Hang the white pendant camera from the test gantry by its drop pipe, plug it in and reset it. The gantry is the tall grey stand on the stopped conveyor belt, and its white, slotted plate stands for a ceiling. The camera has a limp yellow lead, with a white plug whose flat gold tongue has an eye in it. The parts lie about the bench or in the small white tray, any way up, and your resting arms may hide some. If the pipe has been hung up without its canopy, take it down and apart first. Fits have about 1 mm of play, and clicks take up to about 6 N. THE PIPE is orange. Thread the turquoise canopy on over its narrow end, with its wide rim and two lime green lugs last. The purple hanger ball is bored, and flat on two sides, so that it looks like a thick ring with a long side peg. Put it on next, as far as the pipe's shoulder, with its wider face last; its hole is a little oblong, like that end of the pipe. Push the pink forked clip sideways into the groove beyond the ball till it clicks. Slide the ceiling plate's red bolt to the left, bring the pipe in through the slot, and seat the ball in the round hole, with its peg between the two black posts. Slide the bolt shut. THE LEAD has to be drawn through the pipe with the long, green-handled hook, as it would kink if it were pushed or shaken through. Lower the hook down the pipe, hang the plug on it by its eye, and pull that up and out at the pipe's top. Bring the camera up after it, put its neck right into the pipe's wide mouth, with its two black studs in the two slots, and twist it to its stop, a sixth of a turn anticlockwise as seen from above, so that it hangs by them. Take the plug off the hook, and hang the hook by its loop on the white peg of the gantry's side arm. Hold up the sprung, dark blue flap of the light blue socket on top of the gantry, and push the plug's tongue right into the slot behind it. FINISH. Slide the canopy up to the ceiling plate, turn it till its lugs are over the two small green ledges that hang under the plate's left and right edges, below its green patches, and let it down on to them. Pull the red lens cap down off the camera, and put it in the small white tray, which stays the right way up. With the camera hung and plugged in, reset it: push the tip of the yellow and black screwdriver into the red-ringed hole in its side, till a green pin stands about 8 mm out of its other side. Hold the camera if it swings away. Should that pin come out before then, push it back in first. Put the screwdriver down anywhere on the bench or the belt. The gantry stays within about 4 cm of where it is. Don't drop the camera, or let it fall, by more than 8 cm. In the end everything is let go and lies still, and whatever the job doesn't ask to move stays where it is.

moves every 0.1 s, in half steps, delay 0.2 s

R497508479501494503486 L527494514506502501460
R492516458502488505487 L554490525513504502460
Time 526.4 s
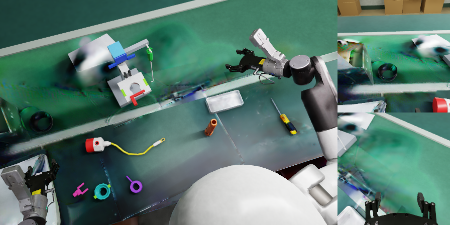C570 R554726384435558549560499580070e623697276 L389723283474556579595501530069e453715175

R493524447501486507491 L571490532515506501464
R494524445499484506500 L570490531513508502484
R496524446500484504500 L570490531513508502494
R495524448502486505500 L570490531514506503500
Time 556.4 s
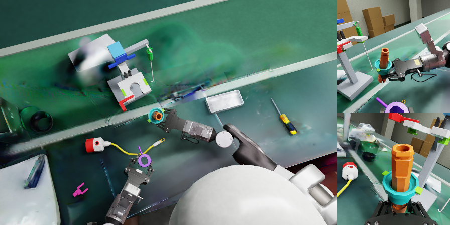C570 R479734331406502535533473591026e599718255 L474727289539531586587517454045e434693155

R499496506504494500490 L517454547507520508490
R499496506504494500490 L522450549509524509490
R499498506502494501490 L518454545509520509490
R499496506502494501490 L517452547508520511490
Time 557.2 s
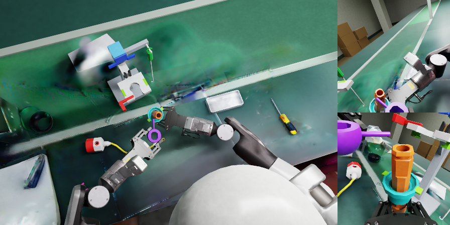C570 R478733331404502526525470592026e599718260 L484710306561531573565532431045e427701181

R500498504502496501490 L515462537505516507490
R498498504 L512470530504512504490e500502554
R498498504503498499490 L509482518503506504490
R499498502503496499490 L504494518504506502490
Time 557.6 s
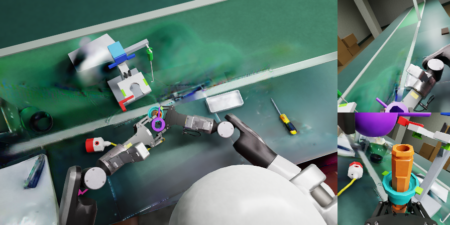C570 R478733332403501523522469593026e599717262 L487703313568532566554538425045e425701194

L504502520503508504490
L501502521501506503490
R499498502502496501490 L503500517502504501490
L502502514502504501490
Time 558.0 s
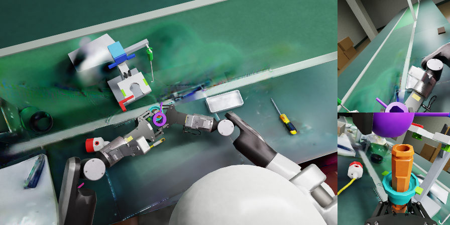C570 R478733332402502522520468593026e599717264 L488702317571533563550540423045e425701200

L502502514501504503490
L501500516501504503490
R498500499500496500490 L503500513502504501490
L503500508
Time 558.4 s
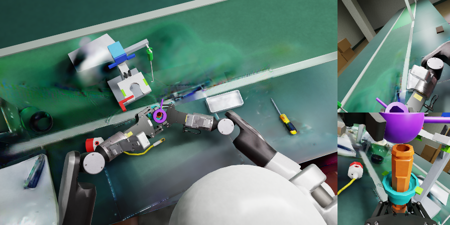C570 R478732333402501521519468593026e599717264 L488703319572533561547541422045e425701204

hold
hold
hold
hold
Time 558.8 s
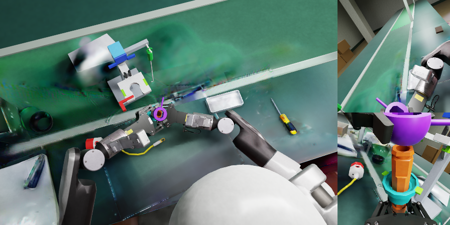C570 R478732333402501519518468593026e599717265 L488703321573533560546542422045e425701206

L500506500501498503490
L501510503500494504490
L502512501498494504490
L502510501
L499512502
L496512503
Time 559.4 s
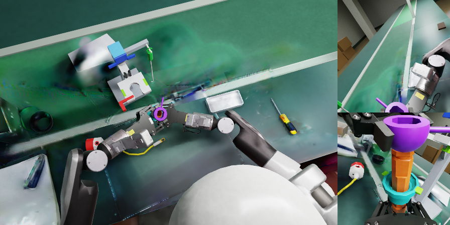C570 R478732333402501519518468593026e599717265 L488704321570535562547543423045e426701205

L496512504
L497512505
L497512505
L497512505
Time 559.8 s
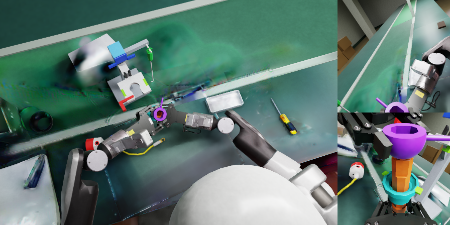C570 R478732332402501519518468593026e599717265 L488706322570535562547543423045e426701205

L497514505
L497512505
L497512505
L497512505
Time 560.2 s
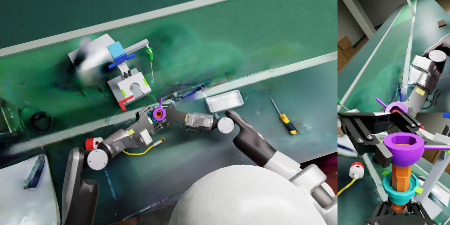C570 R478732332402501519518468593026e599717265 L487709323570535562547543423045e426702206

L497512505
L497512505
L497512505
L497512505
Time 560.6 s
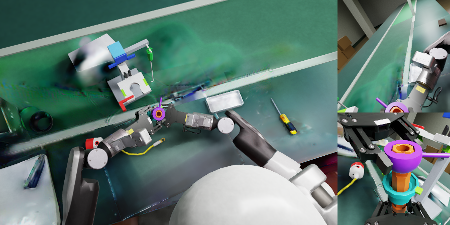C570 R478732332402501519518468593026e599717265 L487711324570535562547543423045e427702206

L498508504
hold
hold
hold
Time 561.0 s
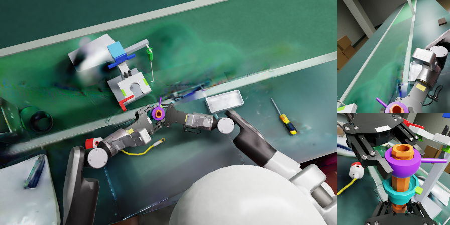C570 R478732333402501519518468593026e599717265 L486713324570535562547543423045e427702206

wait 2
L500500500500500500520
L500500500502500501520
L500500500500500500518
L499500497500500500505
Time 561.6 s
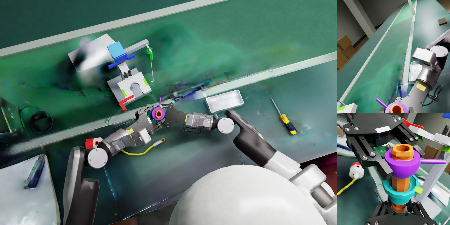C570 R478732333402501519518468593026e599717265 L486713325570535562547543423053e427702206

hold
hold
hold
hold
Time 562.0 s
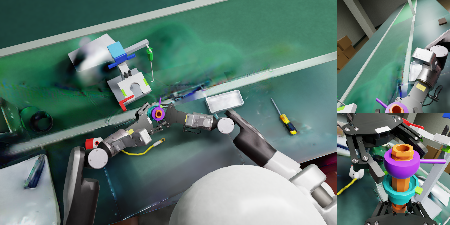C570 R478732332402501519518468593026e599717265 L486713324570535562547543423065e427702205

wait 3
R498490495499496497490 L480488481500500500495
R495478488496490494490 L461476462497500501495
R496472487495488493490 L449474454
R496480494497492496490 L468484470
R498482495499494497490 L465506471495496502500
R497480492496490496490 L455518460490496502500
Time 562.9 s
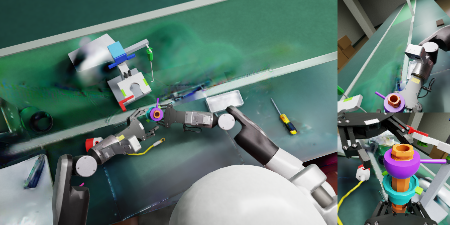C570 R477729330401505513510470595026e600716268 L479708318570536562547543423060e423699199

R496474491496488494490 L442524455487494504500
R498482499497494496490 L465516471492496503500
R498486499497494496490 L464518473492496503500
R500488496496490494490 L455526464487496503500
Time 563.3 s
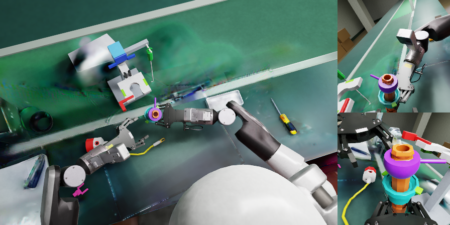C570 R476725328401509506503472596026e601715271 L471711311567540562549539422060e420696191

R497480496496488494490 L445530459485494504500
R498488499497494496490 L464520473490496502500
R498490499497494496490 L464522473491496504500
R497494496496490496490 L454526463489496504500
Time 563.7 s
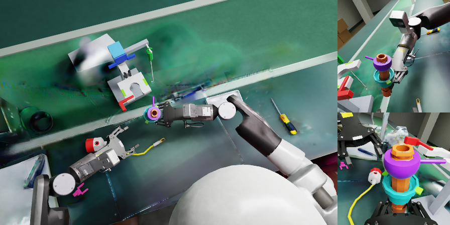C570 R476723327401513499496475597026e601714275 L463715304565546561550534420060e418692185

R498488499496488494490 L446530457485494504500e496480464
R499494502497492496490 L463522472489494504500e500490478
R499494502497492496490 L463522472490496502500
R499496497495490493490 L454528463487496503500
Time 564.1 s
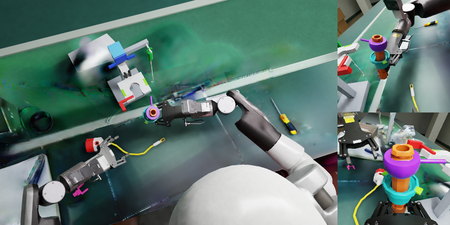C570 R475721326402516492488478597026e600713278 L454720297562552559552529420060e417688179

R497492501495490493490 L442532460487492504500
R499494502497494496490 L463522472492496503500
R499496502497492496490 L463522472490496502500
R500498500495490493490 L453526465487494503500
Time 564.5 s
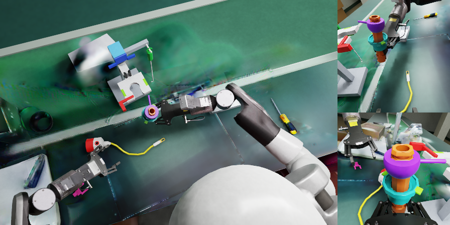C570 R475720325403519485481482597026e599712283 L446725291559558557554524419060e416685174

R498494504495490493490 L443532458485494504500
R499494502497494496490 L463522470489496504500
R499496502497492496490 L463520472489496504500e491472487
R500498500496490496490 L453526465487494503500e491468487
